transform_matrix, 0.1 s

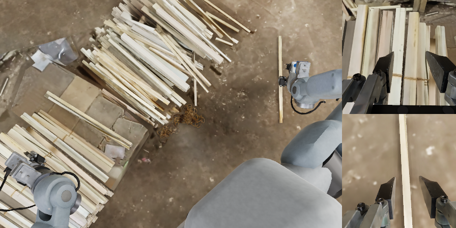R 226 -656 52, 34 -35 -87, -71 -71 1, 32. L 536 303 374, 69 21 -69, 30 -95 1, 41. Camera 117 66 1437, 21 -18 -96, -65 -76 0
right matrix: 0.620 -0.706 0.343 0.226 -0.613 -0.708 -0.352 -0.656 0.491 0.008 -0.871 0.052; gripper: 0.032
left matrix: 0.661 0.298 0.689 0.536 0.213 -0.954 0.209 0.303 0.720 0.009 -0.694 0.374; gripper: 0.041

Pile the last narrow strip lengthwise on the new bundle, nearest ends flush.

right matrix: 0.617 -0.707 0.345 0.229 -0.614 -0.707 -0.351 -0.657 0.492 0.005 -0.870 0.053
